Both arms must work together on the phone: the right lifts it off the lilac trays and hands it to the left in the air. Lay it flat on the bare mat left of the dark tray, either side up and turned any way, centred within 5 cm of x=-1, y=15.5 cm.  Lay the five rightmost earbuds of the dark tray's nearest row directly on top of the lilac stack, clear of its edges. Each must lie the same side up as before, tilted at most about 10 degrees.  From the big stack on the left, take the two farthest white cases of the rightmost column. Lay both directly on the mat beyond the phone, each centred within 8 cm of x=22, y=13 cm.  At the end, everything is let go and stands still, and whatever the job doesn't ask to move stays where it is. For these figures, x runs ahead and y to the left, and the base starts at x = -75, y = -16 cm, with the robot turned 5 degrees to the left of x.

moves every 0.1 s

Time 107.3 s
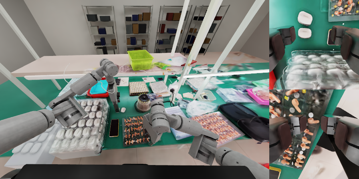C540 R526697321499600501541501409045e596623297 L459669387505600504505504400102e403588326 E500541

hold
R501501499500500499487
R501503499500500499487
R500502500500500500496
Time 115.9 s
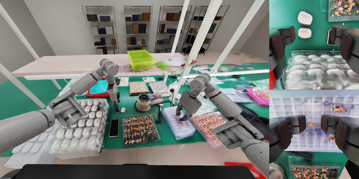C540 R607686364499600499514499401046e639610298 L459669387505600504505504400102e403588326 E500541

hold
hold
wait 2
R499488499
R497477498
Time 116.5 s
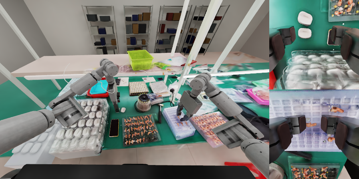C540 R607683363500600499513499401046e638610299 L459669387505600504505504400102e403588326 E500541

R478483489
R460492480
R451498473
R448501471e466519499
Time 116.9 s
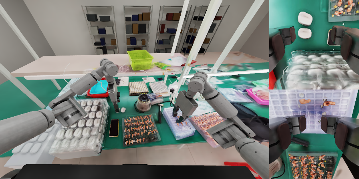C540 R594679357500600500512500401046e633612300 L459669387505600504505504400102e403588326 E500541

R447502470e462520498
R444502469
R445501470500501500500
R446502470500504500500
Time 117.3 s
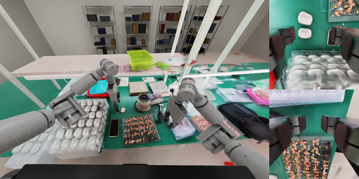C540 R568680343500600499510499400046e614620300 L459669387505600504505504400102e403588326 E500541

R445503469500509501500
R447503469500513501500
R447503469499514500500
R445503469499514500500
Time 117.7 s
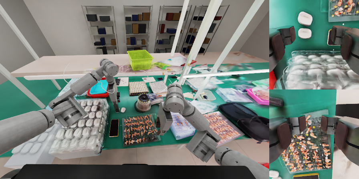C540 R545681331500600500489500401046e596624296 L459669387505600504505504400102e403588326 E500541

R444503469500514501500
R445504468500514500500
R449508477500507500500
R454512486500502500500e482492502
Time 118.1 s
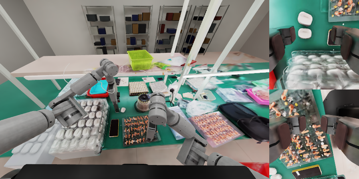C540 R523684320500600499473499404046e579626291 L459669387505600504505504400102e403588326 E500541

R475516493e502493508
R495520499
R501512500
R501503499
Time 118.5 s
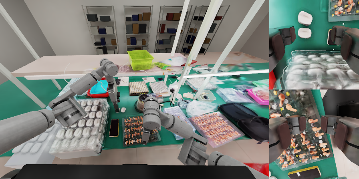C540 R519689320500600500473500404046e580625293 L459669387505600504505504400102e403588326 E500541

hold
hold
R501508500500496500500
R501515499500492501500
R501516499500495500500
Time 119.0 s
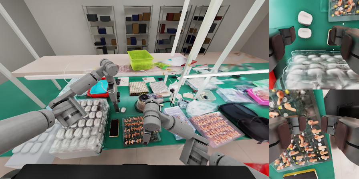C540 R519693320500600500478500402046e582626292 L459669387505600504505504400102e403588326 E500541

R501516500e513498506
R501511500e513496509
R503507501
R501504500
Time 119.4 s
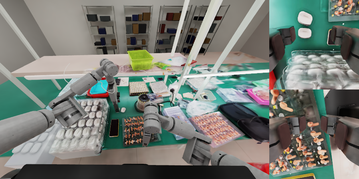C540 R519698319500600500480500402046e586625294 L459669387505600504505504400102e403588326 E500541

hold
R499501500500500501487e507495507
R500502500500500500487e508494508
R502501502500500499493
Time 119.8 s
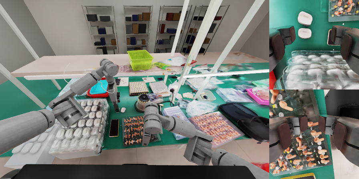C540 R519698319499600500480500402033e588624295 L459669387505600504505504400102e403588326 E500541

R500500501500500500495
R500500500500500500505
hold
Re505496505
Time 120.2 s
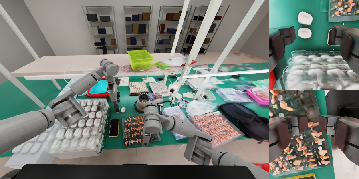C540 R519698320500600500480500402026e588624296 L459669387505600504505504400102e403588326 E500541

Re505496505
hold
hold
hold
R500491500
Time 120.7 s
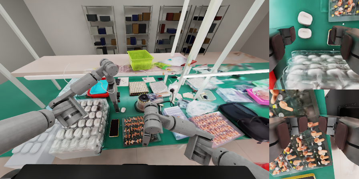C540 R519698319500600500480500402026e589623297 L459669387505600504505504400102e403588326 E500541

R500482500
R512476502
R524473504
R525481505e521493509
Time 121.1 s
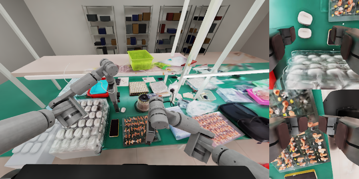C540 R526689320500600499480499402026e591621299 L459669387505600504505504400102e403588326 E500541

R523489505e522495507
R514495504
R503498501
hold
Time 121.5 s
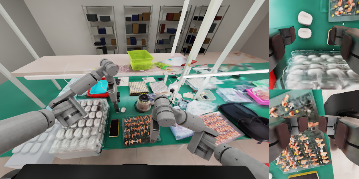C540 R531687321500600499479499402026e596620301 L459669387505600504505504400102e403588326 E500541

hold
R508492506
R517484511
R531483521500498500500
R543483529500496500500
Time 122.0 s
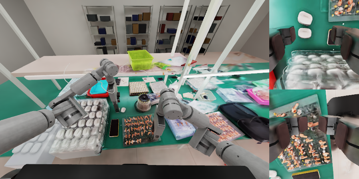C540 R540681326500600499483499401026e602617303 L459669387505600504505504400102e403588326 E500541

R551490534500494500500
R553497536501492500500e537498498
R556500536501493500500e536499495
R554501534499493500500
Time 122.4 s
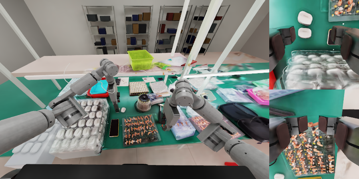C540 R563680341500600499496499400026e618614303 L459669387505600504505504400102e403588326 E500541

R556500536500493500500
R556499536500492500500
R555499535500492499500e526489498
R555499535500493500500e522490498
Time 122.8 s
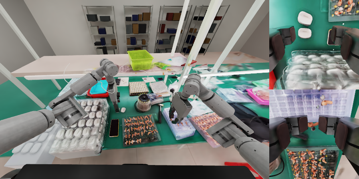C540 R584680354500600499508499400026e631610302 L459669387505600504505504400102e403588326 E500541

R542505526500495500500
R530511520501497500500
R515514510
R503514501
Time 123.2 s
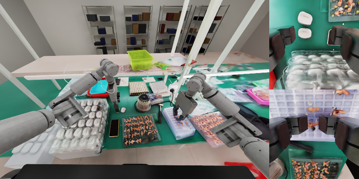C540 R598684363500600500514500401026e637608300 L459669387505600504505504400102e403588326 E500541

R500507500499500500521e494508498
R500501500499500500521e492506500
R497500500500500500506
hold
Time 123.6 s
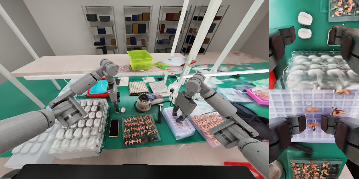C540 R598686363500600499514499401046e635610300 L459669387505600504505504400102e403588326 E500541

hold
hold
hold
R500489500
R500478500
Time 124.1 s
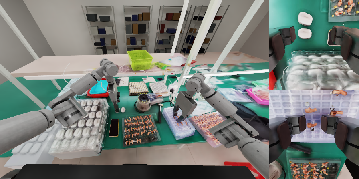C540 R598685362501600498514498401046e635610300 L459669387505600504505504400102e403588326 E500541

R508468495501500501540
R516461488501500501540
R521460485500500500528e506494502
R522462485500500500515e503496502
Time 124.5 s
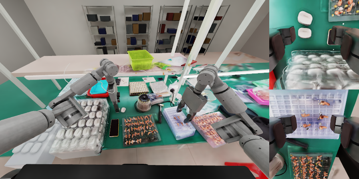C540 R605668356500600498514498401099e638606302 L459669387505600504505504400102e403588326 E500541

R516473488501500500505
R510482493
R505491496
R501497500
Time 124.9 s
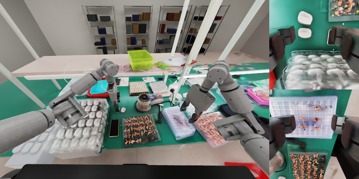C540 R608661353500600499515499401101e639605302 L459669387505600504505504400102e403588326 E500541

hold
hold
R493501499501507502500
R486503498503513503500
R476506496505519504500
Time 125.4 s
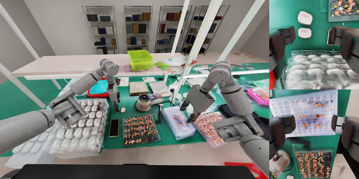C540 R605661353497600503499503400101e637609300 L459669387505600504505504400102e403588326 E500541

R468508494507526506500
R464509493508528507500e473537483
R463510492508529507500e466538481
R460510491508529508500
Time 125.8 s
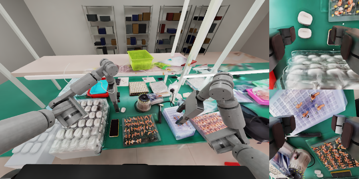C540 R590665352493598519454513412101e624623293 L459669387505600504505504400102e403588326 E500541

R460510491508529508500
R461510492508529507500
R451514484507535510500e336528432
R445517476507539511500e376513414
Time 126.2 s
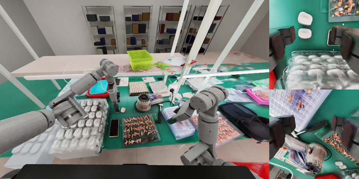C540 R577667353496594534423519439101e586636278 L459668387505600505505504400102e403588326 E500541

R449517475507541511500e428502403
R450513479508535510500e470502417 L500497500
R459511485508529507500
R453516488506524506500 L500505501
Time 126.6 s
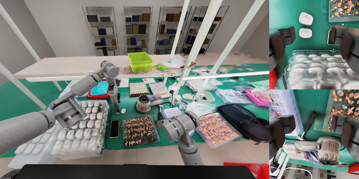C541 R555679344504589546401511489101e568644246 L458673384505600505506505400102e401591321 E500541

R445520489505519504500e500501481 L501506500
R448519493503509501500e501500496 L500505500
R454518495 L500503500
R473518497
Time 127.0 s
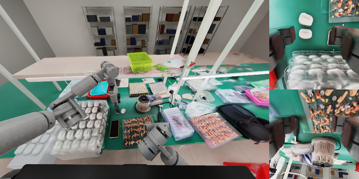C541 R535687342508587549400509501101e568644242 L458674384506600505506504400102e401592321 E500541

R489520498e517505508
R498512499e517504511
R503502501
hold
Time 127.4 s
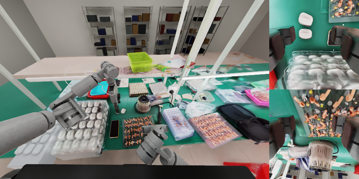C541 R534692341508587548400509501101e571645243 L458674384506600505506504400102e401592321 E500541

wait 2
R499506500
R499513500
R500511500e517504510
R501508500e519503515
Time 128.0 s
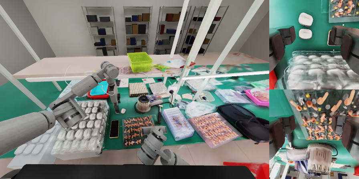C540 R531692344508588548400508502101e572643248 L457671389506600505505505400102e400589327 E500541

R502505502
R501505501
R500503498
R500500496e511501510
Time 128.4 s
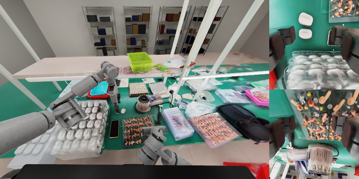C540 R532693345509587548400509502101e575643250 L457671389506600505505505400102e400589327 E500541

R500500495e513501512
R501499497
R500499497
R500500496
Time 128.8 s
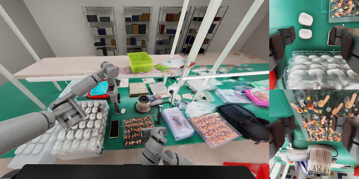C540 R532694343509587548400509502101e578644252 L457671389506600505505505400102e400589327 E500541

R500500498e506500505
Re506500506
hold
hold
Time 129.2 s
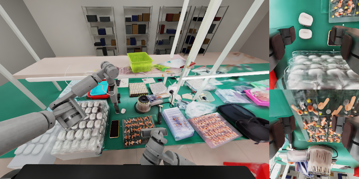C540 R532694343509587548400509502101e579644253 L457671389506600505505505400102e400589327 E500541

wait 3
R502500502
R505499504
R506499504
R506500504500500501500
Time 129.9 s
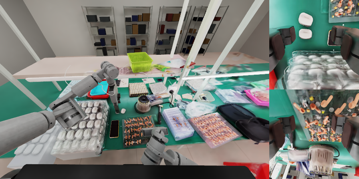C540 R534694344509587548400509502101e580644254 L457671389506600505505505400102e400589327 E500541

R503501503e510500508
R501503503e509499509
R501503503
R501503502
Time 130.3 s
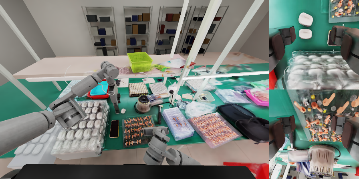C540 R535694345508587548400508502101e583644256 L457671389506600505505505400102e400589327 E500541

R501502499
R501500496
R500500495
R500500495
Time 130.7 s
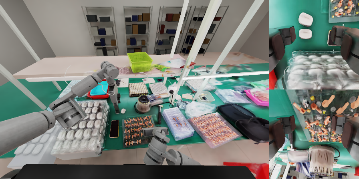C540 R534695344508587548400508502101e584644256 L457671389506600505505505400102e400589327 E500541

R500500494e504500503
R500500494e505500503
R500500498
hold
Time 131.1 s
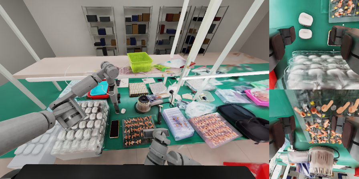C540 R534695342508587548400508502101e584644256 L457671389506600505505505400102e400589327 E500541

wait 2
R500490500
R500480500
R502465500496498501500
R505456499491496502500
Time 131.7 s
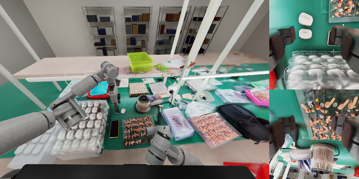C540 R537685341508590543400509500101e580641263 L457671389506600505505505400102e400589327 E500541

R510454499483494504500
R513456498476492505500e476461570
R511464501482494504500e491464561
R506474503489495503500
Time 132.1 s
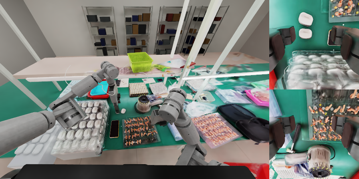C541 R542674335499598519401501488101e574633280 L458674384505600505506505400102e401592321 E500541

R504487502494498501500
R500495502
hold
Re505500502
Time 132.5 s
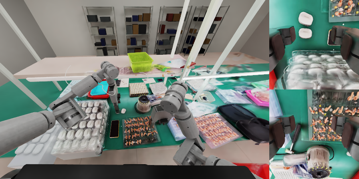C541 R543671335497599514401499486101e573629285 L458674384505600505506505400102e401592321 E500541

Re505500502
hold
hold
hold
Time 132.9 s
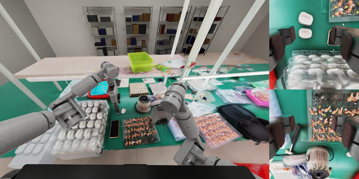C541 R543671335498599513401500486101e574629285 L458674384505600505506505400102e401592321 E500541

hold
hold
hold
hold
hold
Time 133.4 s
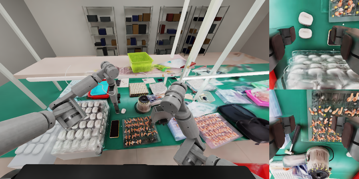C541 R543671335498599513401500486101e574629285 L458674384505600505506505400102e401592321 E500541

hold
hold
hold
hold
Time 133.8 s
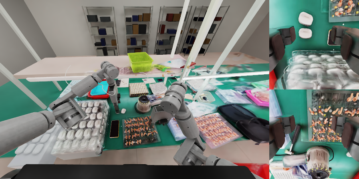C541 R543671335498599513401500486101e574629285 L458674384505600505506505400102e401592321 E500541

hold
hold
hold
hold
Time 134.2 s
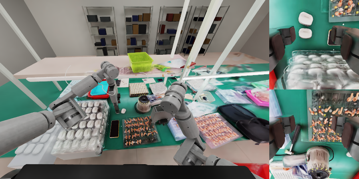C541 R543671335498599513401500486101e574629285 L458674384505600505506505400102e401592321 E500541

done
